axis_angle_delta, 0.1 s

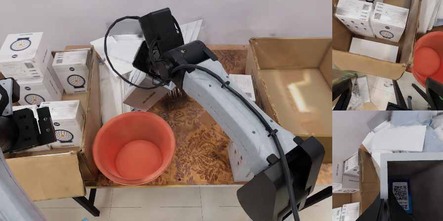R 466 97 313, 73 32 -61, -8 -84 -53, 5. L 219 334 334, 47 16 -87, 32 -95 -1, 98. Camera -9 51 720, 60 -1 -80, -1 -100 0

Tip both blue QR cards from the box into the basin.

right position: -0.7 4.4 2.8; rotation: 0.97 -0.22 -0.06 16.2; gripper: 0.0
left position: -0.9 1.0 0.6; rotation: 0.03 -0.49 0.87 1.7
